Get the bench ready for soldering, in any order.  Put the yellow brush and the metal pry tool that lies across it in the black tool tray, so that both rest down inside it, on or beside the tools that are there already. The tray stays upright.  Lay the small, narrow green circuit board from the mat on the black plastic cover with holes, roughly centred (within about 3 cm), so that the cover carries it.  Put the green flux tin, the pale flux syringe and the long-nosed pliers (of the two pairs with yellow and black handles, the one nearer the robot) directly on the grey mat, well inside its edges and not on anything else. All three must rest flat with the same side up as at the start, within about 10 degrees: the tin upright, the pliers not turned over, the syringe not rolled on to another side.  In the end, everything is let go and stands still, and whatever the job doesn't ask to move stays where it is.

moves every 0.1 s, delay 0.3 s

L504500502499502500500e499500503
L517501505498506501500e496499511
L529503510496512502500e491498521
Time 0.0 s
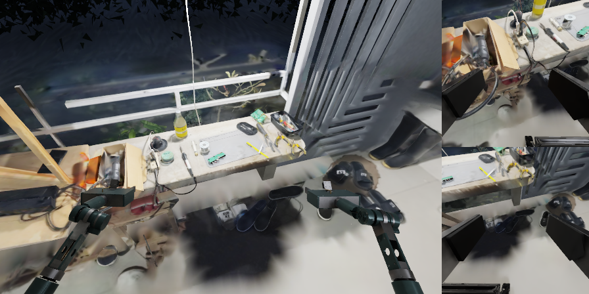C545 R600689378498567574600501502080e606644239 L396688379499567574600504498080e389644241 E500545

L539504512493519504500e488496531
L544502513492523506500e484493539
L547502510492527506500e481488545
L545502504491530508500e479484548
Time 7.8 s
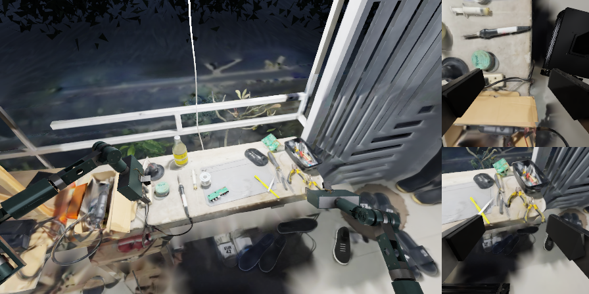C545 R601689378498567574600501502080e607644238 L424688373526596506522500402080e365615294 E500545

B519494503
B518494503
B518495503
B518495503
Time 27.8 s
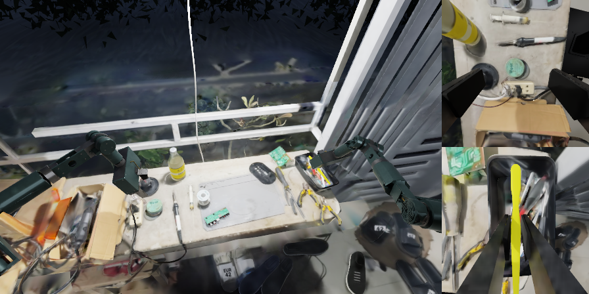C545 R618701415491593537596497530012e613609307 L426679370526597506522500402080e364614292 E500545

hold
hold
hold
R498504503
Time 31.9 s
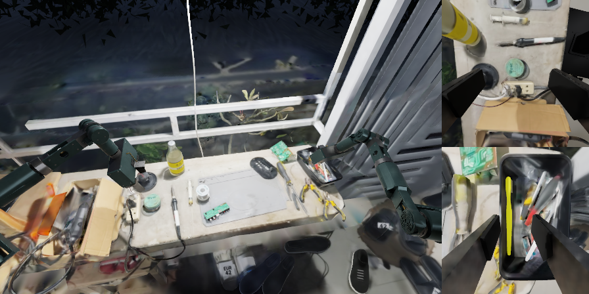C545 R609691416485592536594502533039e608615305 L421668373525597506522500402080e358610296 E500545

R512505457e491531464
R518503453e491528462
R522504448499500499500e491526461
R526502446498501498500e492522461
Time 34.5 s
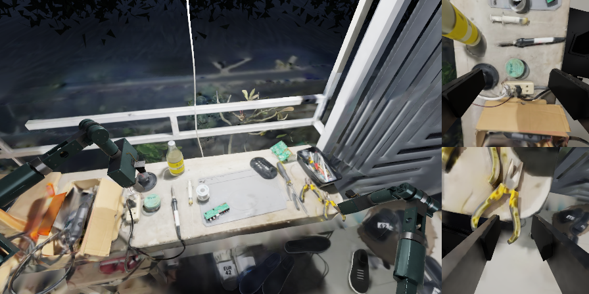C545 R625703365490594533594499533039e596643264 L421668373525597506522500402080e358610296 E500545

R498510503
R498508503
R499504502500501500473
R500500500500501500473
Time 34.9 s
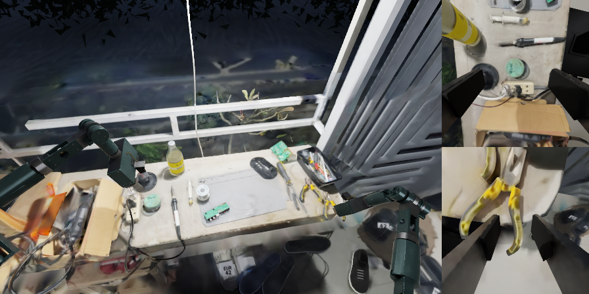C545 R624709366490594532594499533039e596643265 L421668373525597506522500402080e358610296 E500545

R500499500500500500491
R500500500500500500492
R501500500500500500492
hold
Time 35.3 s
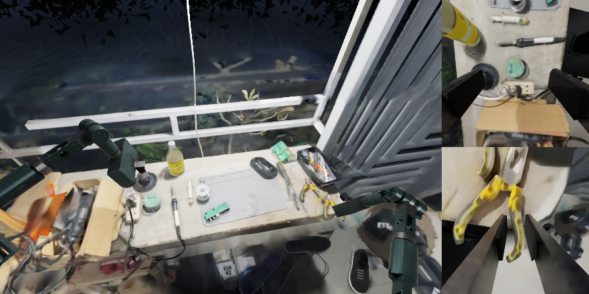C545 R623710367490594532595499532021e595643265 L421668373525597506522500402080e358610296 E500545

R500494500
R500490500
R501489498
R501489497
R501489497
R502489496
R503489495
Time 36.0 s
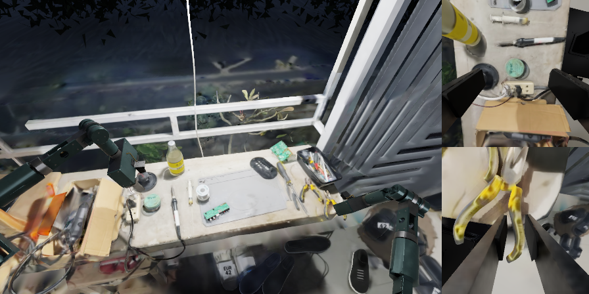C545 R623706366490594532594499533021e596643265 L421668373525597506522500402080e358610296 E500545

R502490495
R502490496
R502490496
R501495498
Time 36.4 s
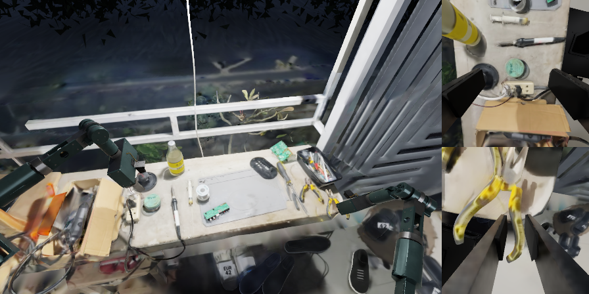C545 R624702365489594532594499533021e596643264 L421668373525597506522500402080e358610296 E500545

hold
hold
hold
R484501505499498501490e495498503
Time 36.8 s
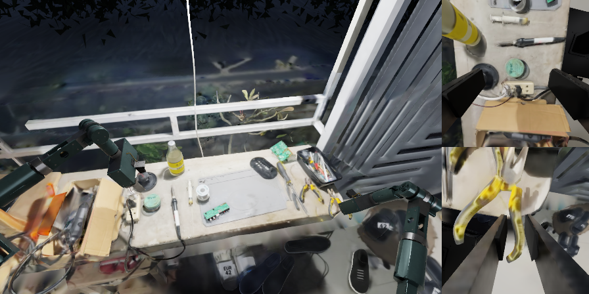C545 R624699363489594532594499533021e595643264 L421668373525597506522500402080e358610296 E500545

R441504518498491502490e480495512
R393501531498483503490e463489521
R363491536500478503490e454484526
R359479532502476501490e454480526
R379473522503478499490e461480521
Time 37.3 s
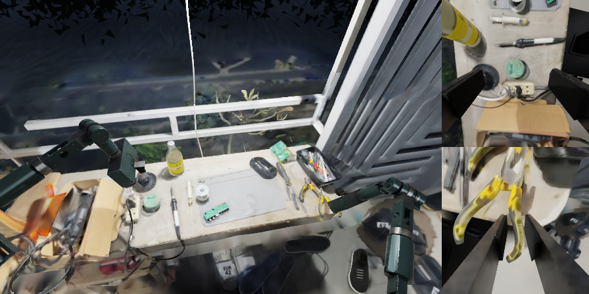C545 R601701369484595527590502544021e588641268 L421668373526597506522500402080e358610296 E500545

R424478513503486498490e475486514
R469490505501495499490e490493506
R494497501
hold
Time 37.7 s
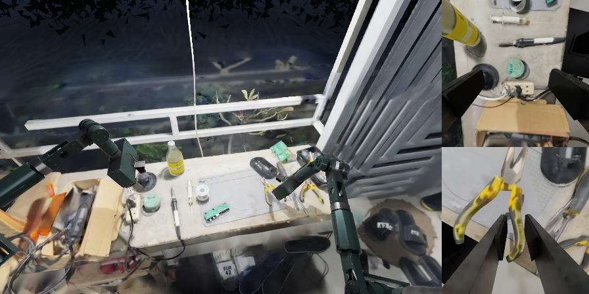C545 R554693379476594525574501568021e573635276 L421668372525597506522500403080e358610296 E500545

hold
hold
hold
R499505502
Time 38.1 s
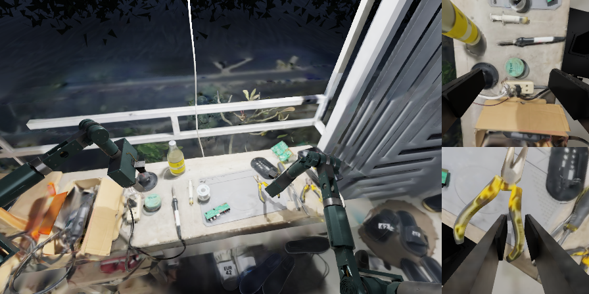C545 R550691380477594525572499569021e571634277 L421668373526597506522500402080e358610296 E500545

R498510504
R498512504e513501504
R499512504e517502504
R501512504
R499512504500499500490
R497512504
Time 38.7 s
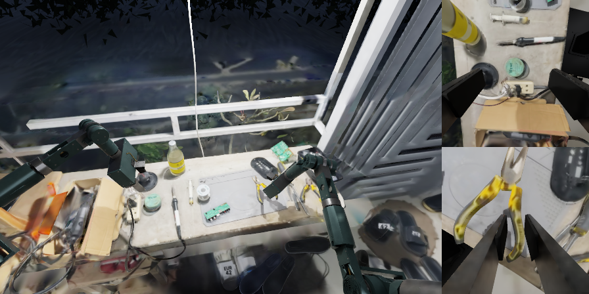C545 R549697381477594525572500569021e574634278 L421668373526597506522500402080e358610296 E500545

R498512503
R498511504e510499505
R497511504e512499505
R499512504
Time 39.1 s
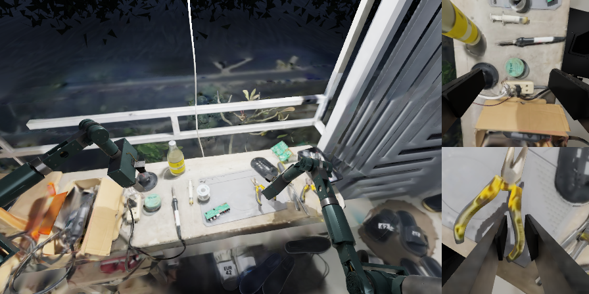C545 R548701383476594525572500570021e576633280 L421668373526597506522500402080e358610296 E500545

R497512504
R498506502
R499504501
R499506501
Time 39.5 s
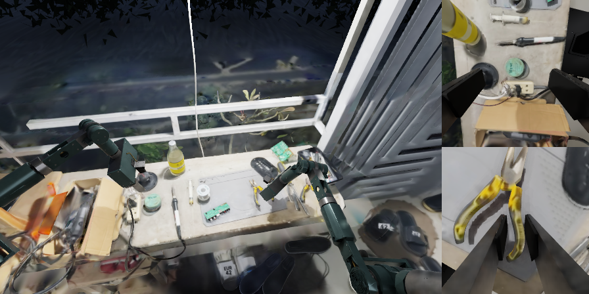C545 R547707385476594525572500569021e578632282 L421668373526597506522500402080e358610296 E500545

R499503501501500501514e506500501
R500500500500500501514e507501500
R501500499500500500505
hold
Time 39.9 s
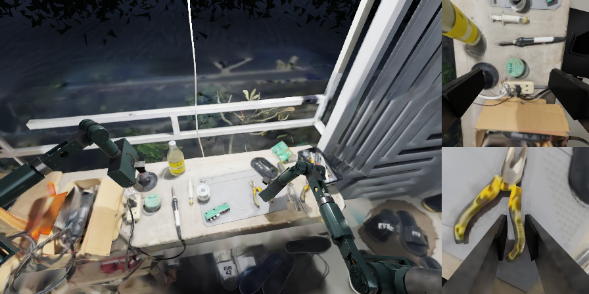C545 R546709385476594525572500570025e578632283 L421668373526597506522500402080e358610296 E500545

hold
hold
R502494499
R503490497
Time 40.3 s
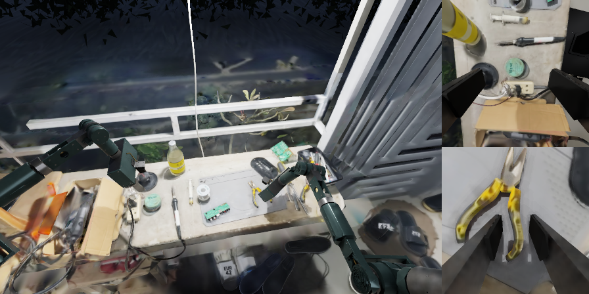C545 R546709386475594525572500570034e579632283 L421668373526597506522500402080e358610296 E500545

R503488498
R503488497
R503488497500500500525
R503489497500500500525
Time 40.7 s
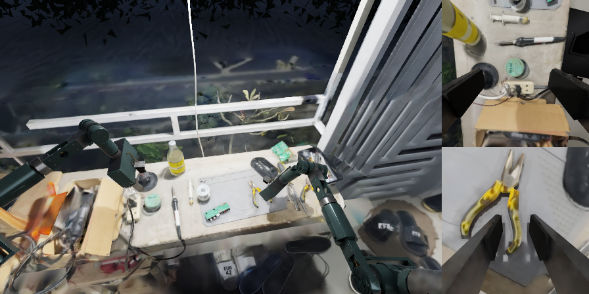C545 R547706385475594525572500570034e580633282 L421668373526597506522500402080e358610296 E500545

R503488497500500500506
R503488497e508502498
R502493499e507501499
R501499500
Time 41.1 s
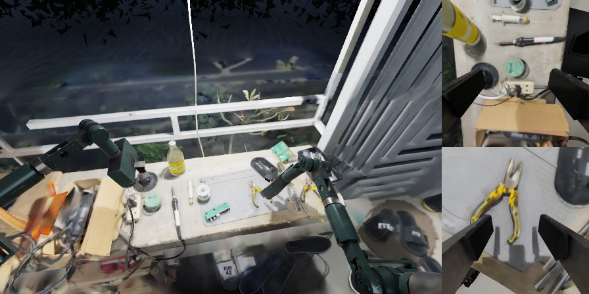C545 R549701384475594525572500570059e581634281 L421668373526597506522500402080e358610296 E500545

hold
hold
Re499499500
R501501501500497499500e497497503
